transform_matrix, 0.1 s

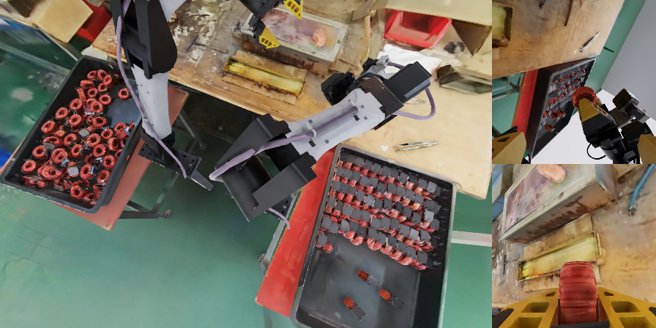R 325 -234 192, 68 43 -59, -6 -77 -63, 19. L 399 -66 247, -2 -87 -49, 35 -46 81, 76. Camera -77 -168 654, 23 12 -96, 41 -91 -1
right matrix: 0.727 -0.060 0.684 0.325 -0.467 -0.773 0.429 -0.234 0.503 -0.631 -0.590 0.192; gripper: 0.019
left matrix: 0.936 0.353 -0.020 0.399 0.155 -0.461 -0.874 -0.066 -0.317 0.814 -0.486 0.247; gripper: 0.076

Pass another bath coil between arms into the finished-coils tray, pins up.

right matrix: 0.652 -0.420 0.631 0.281 -0.573 -0.818 0.048 -0.313 0.496 -0.393 -0.774 0.177; gripper: 0.000
left matrix: 0.994 -0.059 0.096 0.429 0.032 -0.669 -0.742 -0.078 0.108 0.741 -0.663 0.211; gripper: 0.077
